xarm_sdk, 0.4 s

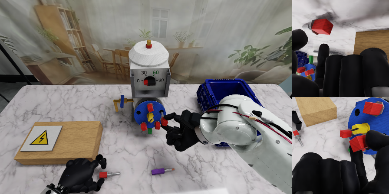R 464 -80 176, 82 57 -11, 34 -33 88, 15, tips -10 -145 193, -1 -159 185, -30 -138 95, -13 -136 83, 2 -128 80. L 324 147 44, 6 -66 -75, 100 8 1, 29, tips -34 148 186, -23 175 182, -29 139 86, -18 136 76, 1 130 70. Camera 166 -11 624, 68 0 -73, 0 -100 0
right.set_servo_cartesian([463.5, -80.3, 176.3, 96.8, -27.3, 121.7])
right.set_gripper_position(140)
right.move_thumb(-9.9, -145.3, 193.3)
right.move_index(-1.0, -159.5, 184.9)
right.move_middle(-29.7, -137.6, 94.6)
right.move_ring(-13.3, -136.4, 82.5)
right.move_little(1.9, -128.4, 80.2)
left.set_servo_cartesian([323.6, 147.3, 44.2, 179.4, 41.2, 94.0])
left.set_gripper_position(257)
left.move_thumb(-33.9, 148.4, 186.1)
left.move_index(-23.0, 175.3, 182.0)
left.move_middle(-29.0, 139.1, 85.7)
left.move_ring(-17.9, 136.1, 75.8)
left.move_little(1.0, 130.4, 69.7)

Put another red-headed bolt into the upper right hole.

right.set_servo_cartesian([473.9, -78.7, 172.0, 96.7, -27.3, 122.0])
right.set_gripper_position(0)
right.move_thumb(-10.1, -145.2, 193.4)
right.move_index(-1.1, -159.8, 185.1)
right.move_little(1.8, -128.5, 80.1)
left.set_servo_cartesian([323.7, 147.3, 44.3, 179.4, 41.2, 94.0])
left.set_gripper_position(286)
left.move_thumb(-33.7, 148.6, 186.0)
left.move_index(-22.9, 175.1, 181.9)
left.move_little(1.0, 130.5, 69.6)
